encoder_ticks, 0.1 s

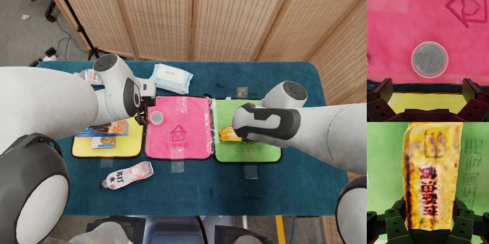R joints -22 14 22 -145 8 155 32, 452 -230 46, -3 14 -99, -100 -10 2, 52. L joints -8 13 0 -139 -24 152 52, 491 171 74, 2 -19 -98, -99 -12 1, 85. Camera 153 -4 850, 37 3 -93, 9 -100 0
1794,2202,2295,398,2135,3817,2409,52,1961,2192,2049,466,1778,3779,2639,85

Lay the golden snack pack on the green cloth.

1782,2186,2306,384,2140,3827,2401,12,1944,2204,2050,468,1797,3795,2602,85
